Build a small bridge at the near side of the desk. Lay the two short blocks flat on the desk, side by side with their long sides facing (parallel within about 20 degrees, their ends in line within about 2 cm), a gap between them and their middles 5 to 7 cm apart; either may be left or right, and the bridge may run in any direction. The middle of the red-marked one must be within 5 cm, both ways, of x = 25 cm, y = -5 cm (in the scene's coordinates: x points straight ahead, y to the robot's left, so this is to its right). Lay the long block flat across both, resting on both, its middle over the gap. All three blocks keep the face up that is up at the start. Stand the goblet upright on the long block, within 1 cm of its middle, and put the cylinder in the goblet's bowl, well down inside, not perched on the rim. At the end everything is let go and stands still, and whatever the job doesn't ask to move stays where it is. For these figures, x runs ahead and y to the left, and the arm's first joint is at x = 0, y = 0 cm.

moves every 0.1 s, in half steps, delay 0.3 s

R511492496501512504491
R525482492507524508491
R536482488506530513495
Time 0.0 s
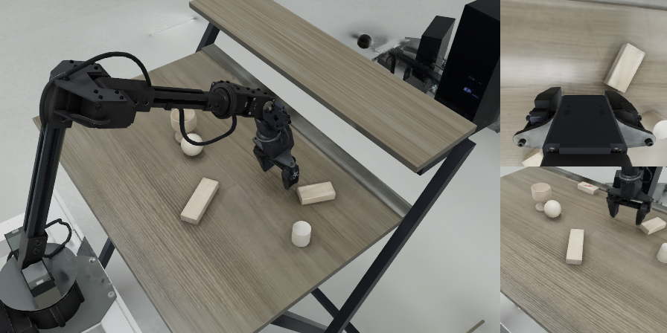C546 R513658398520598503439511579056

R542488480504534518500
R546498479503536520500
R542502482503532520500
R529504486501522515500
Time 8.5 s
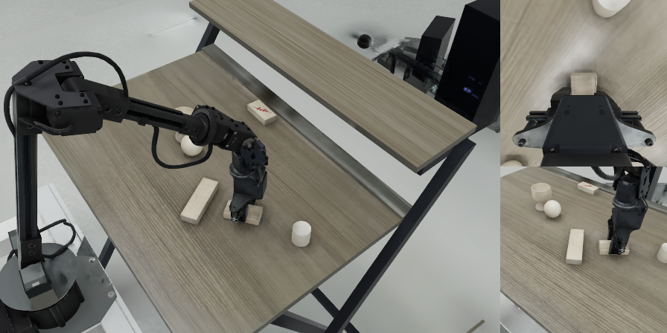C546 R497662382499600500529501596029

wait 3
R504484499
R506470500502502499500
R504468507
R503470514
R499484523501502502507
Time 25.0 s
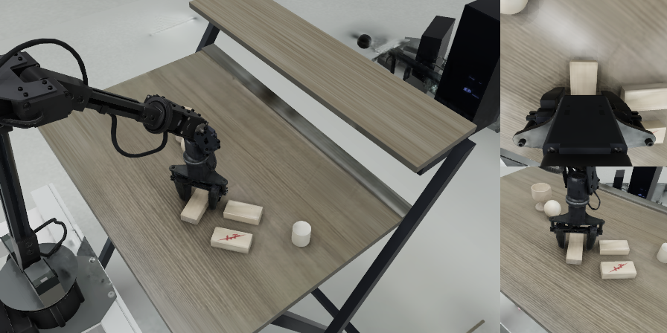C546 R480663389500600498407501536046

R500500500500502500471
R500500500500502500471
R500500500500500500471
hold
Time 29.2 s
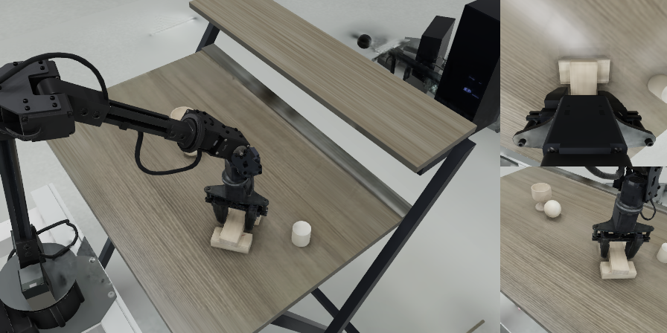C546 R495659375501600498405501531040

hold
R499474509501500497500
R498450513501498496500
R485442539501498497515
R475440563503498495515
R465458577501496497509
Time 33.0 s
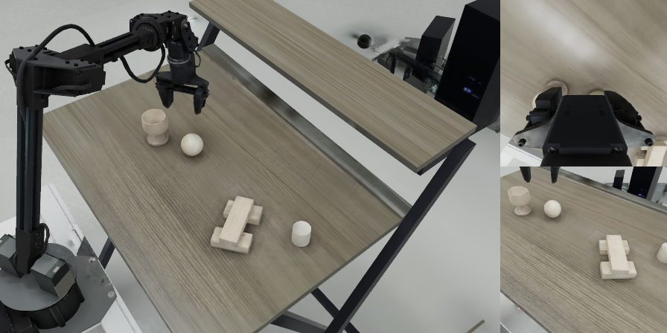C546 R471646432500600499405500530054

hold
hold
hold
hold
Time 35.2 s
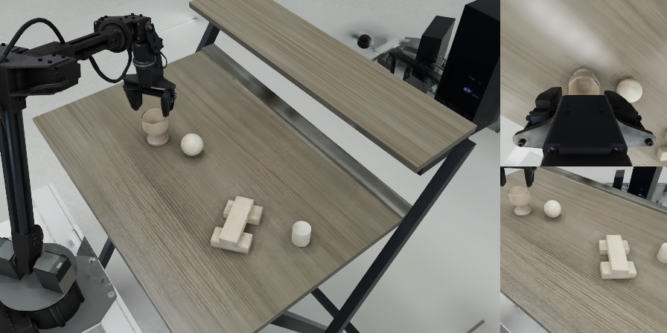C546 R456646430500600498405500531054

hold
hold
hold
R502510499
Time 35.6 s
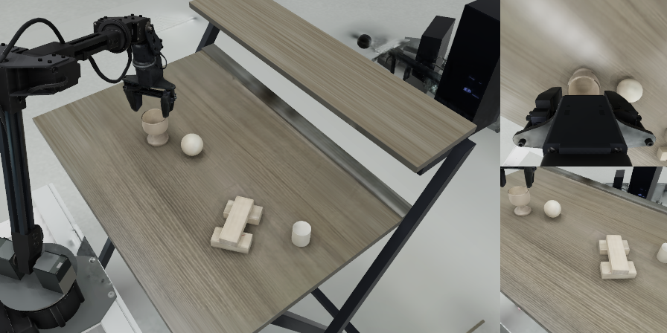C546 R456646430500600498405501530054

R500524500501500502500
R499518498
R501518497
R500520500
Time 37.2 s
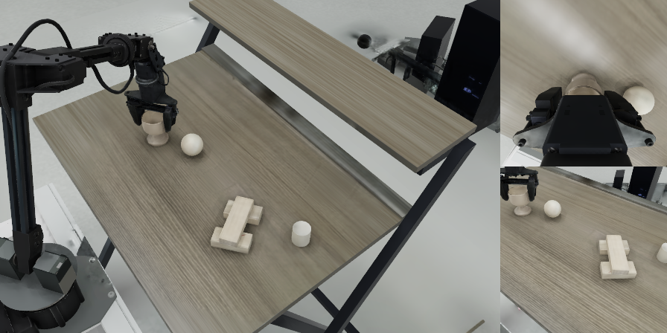C546 R456654430501600499405501530047

R502502499500502500460
hold
hold
hold
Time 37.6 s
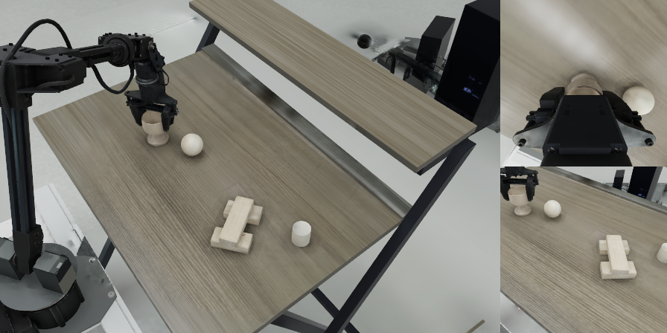C546 R456654430501600499405501530047

hold
R502484487
R503468472
R510468448
R521468436504500499490
R525470437
R535472440506504498490
R541476440
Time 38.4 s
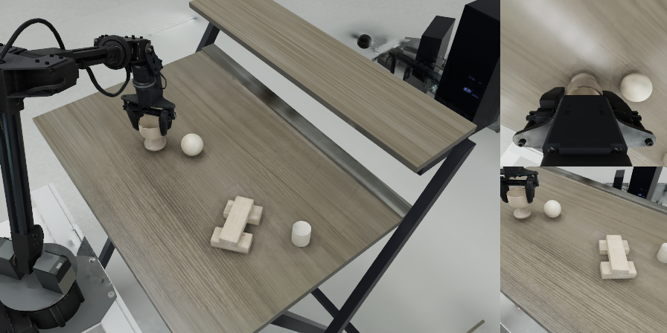C546 R457652421500600497404501529047

R546478434
R534482455
R537482458
R542482450500502500490
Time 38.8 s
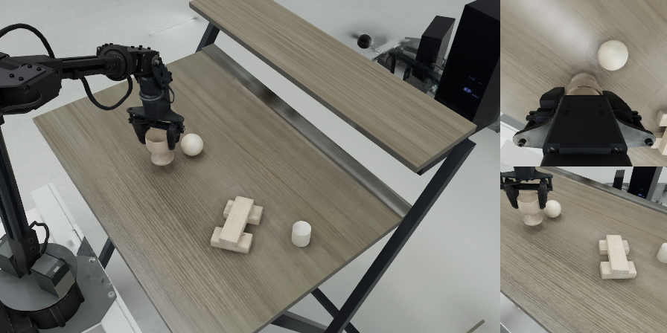C546 R463649409500600497404501529047

R549480439
R535484454
R539484458
R547482453
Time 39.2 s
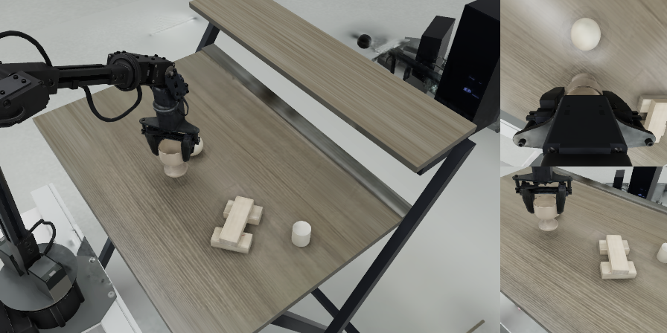C546 R471647400501600499404502528047

R558480445502504499490
R544484460
R541486459
R547488453
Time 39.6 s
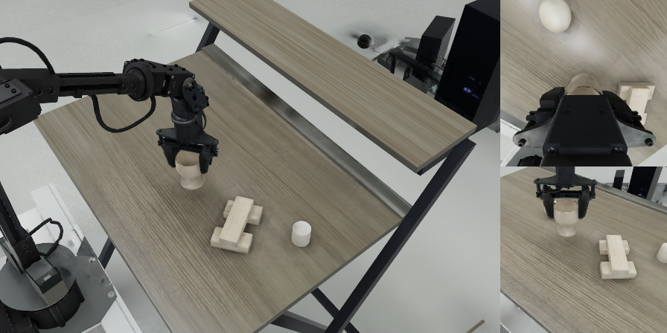C546 R479646392501600498404502528047

R552490447499504503490
R541492459499506504490
R533496466501506502490
R527498468
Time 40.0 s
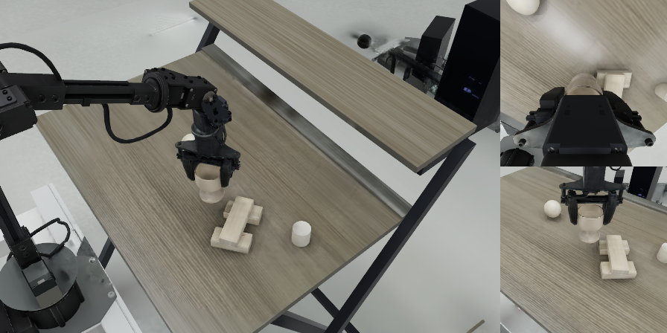C546 R487644384502600498404502528047

R526498470
R524496477
R519496481
R513494487
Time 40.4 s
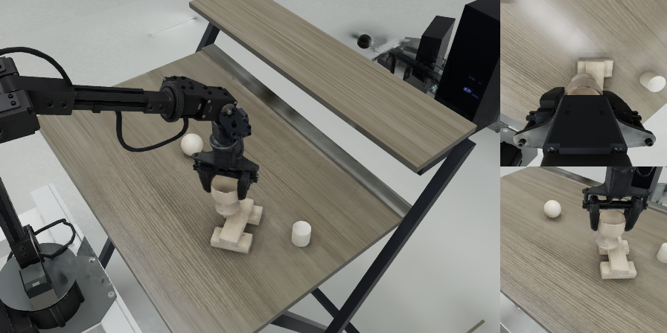C546 R492645378501600498404502529047

R506500492
R501506496
R499510496
R499508498
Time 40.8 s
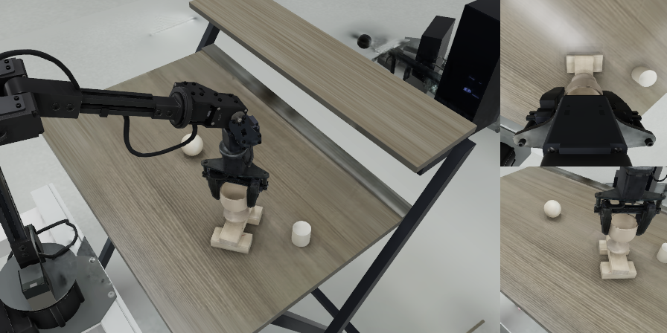C546 R495645375502600498405502530047

R501508497
R501506497
R502504499
hold
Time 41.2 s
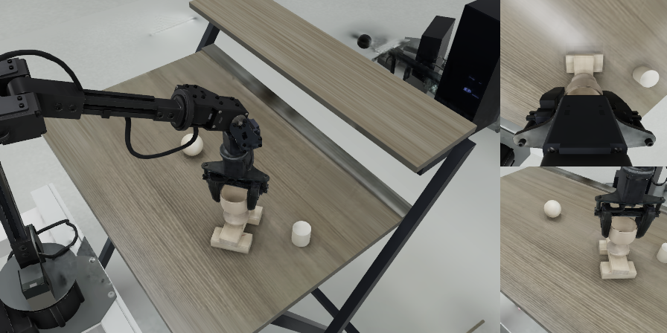C546 R495646375501600498405502530047

hold
hold
R499498498501500502514
R500498500501500502509
R500498500500500500508
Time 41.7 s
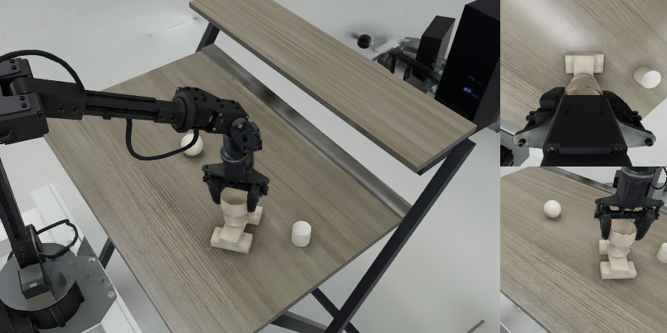C546 R495647375501600498405501530047

hold
hold
hold
hold
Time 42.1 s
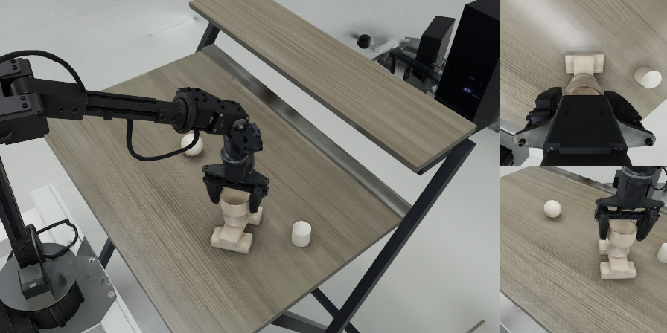C546 R495647375500600498405501530054

R501476502
R501452504501500497500
R509450503
R515454499
R538464494500500500492
R561472486500500500492
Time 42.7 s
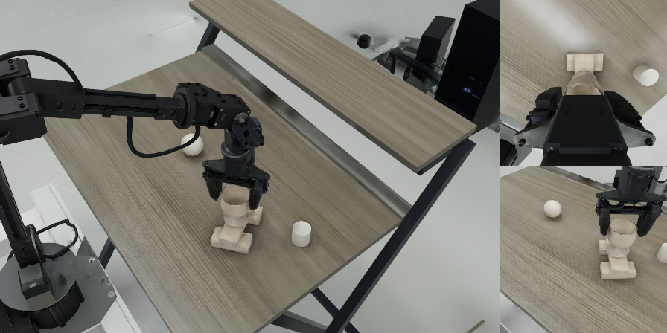C546 R496642375500600498405501530054

R573492480500502500495
R570514477
R549516482
R544528485
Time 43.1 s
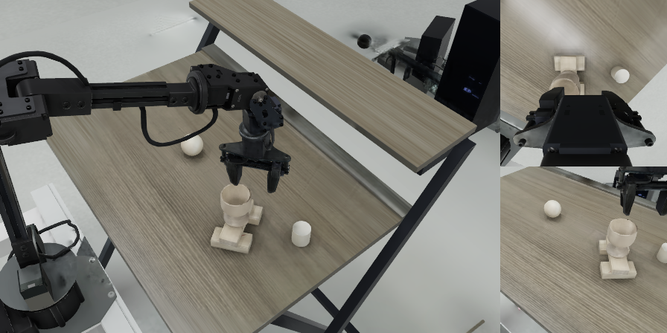C546 R504636374503600499404503529048

R547536489500500500500
R545538489
R528538491
R520536496
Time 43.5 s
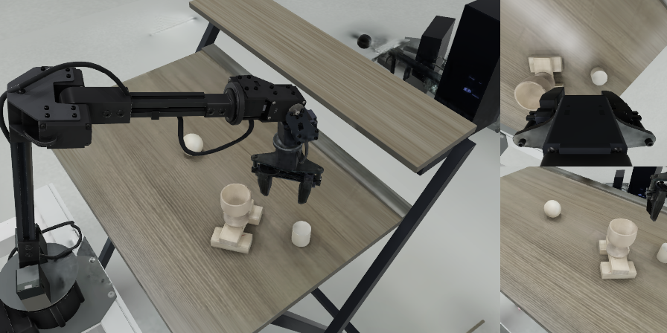C546 R515640371501600498404501529048

R512532498
R508528497
R508522497
R508518497502502499500
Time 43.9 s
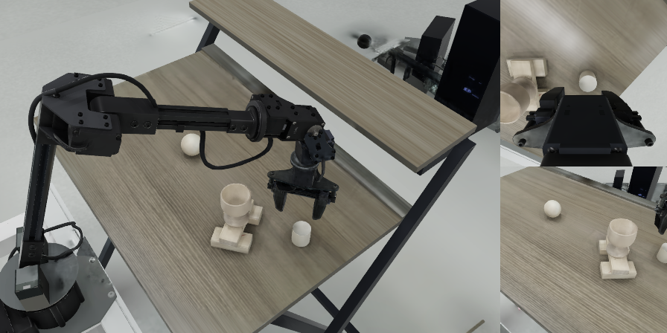C546 R520647370501600498404501529048

R506514498
R504514499
R500516500501500502500
R497518499
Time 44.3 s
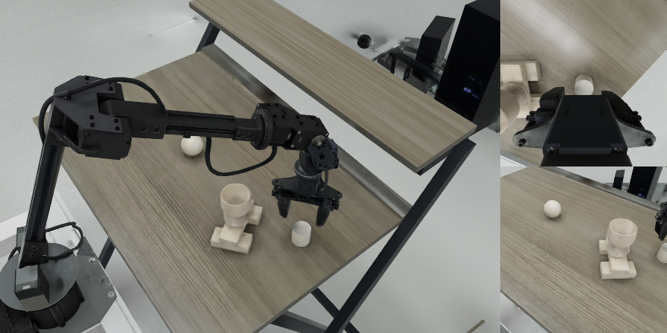C546 R521650370501600499405501530048

R497514499
R499508498
R500504500
hold
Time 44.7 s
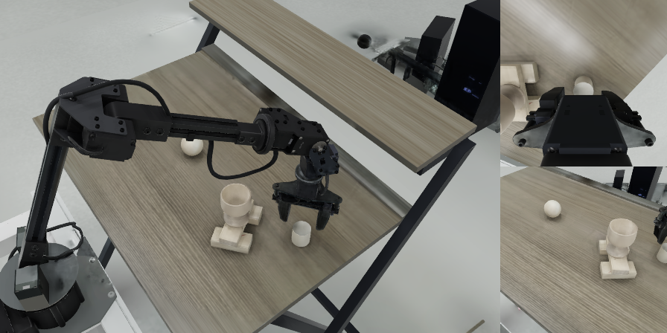C546 R521652370500600499405500530048

hold
R502512499497500499500
R501518497
R499520496
R497518499
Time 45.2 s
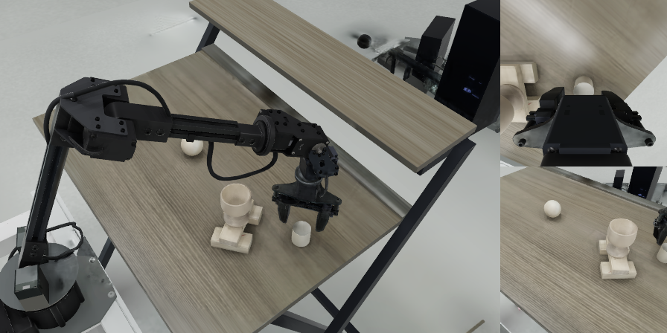C546 R521653370501600499405501530048

R499516498
R501512497
R499512498
R499514498
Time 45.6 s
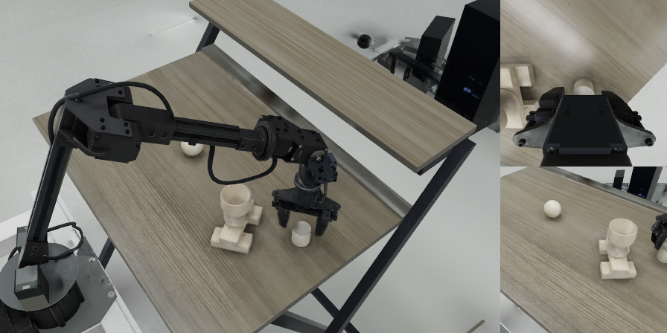C546 R521656370500600499405501530048

R499510498
R499506498
R499502498496500499460
R501502497497500499460
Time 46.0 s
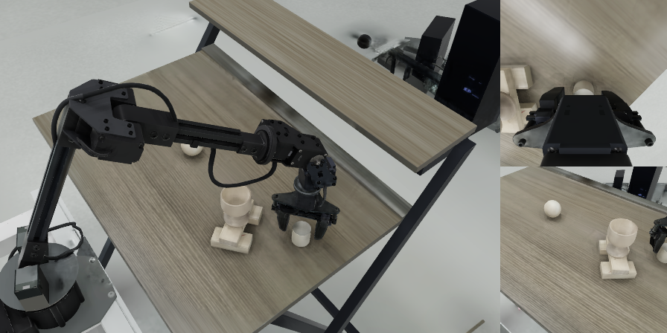C546 R521658370500600499405500530048

R500502500497500499465
R500502500497500499472
R499502498498500501472
R501500497498500501472
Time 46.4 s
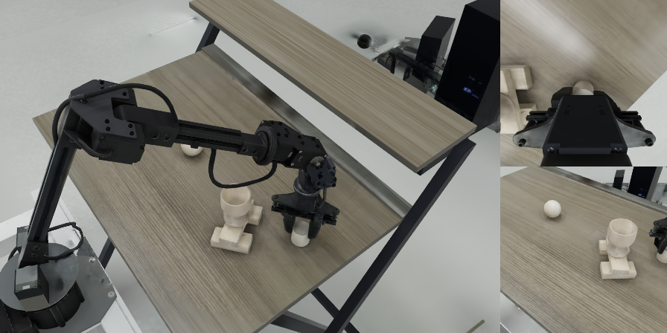C546 R521658370500600499405501530028

hold
hold
hold
hold
R501472502499500498490
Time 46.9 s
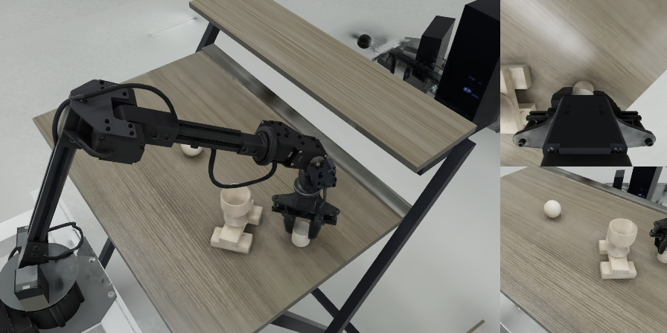C546 R521658370501600499404501530028

R503442503501500497490
R491414509
R482390515504498494490
R456392519
R435402521503498497490
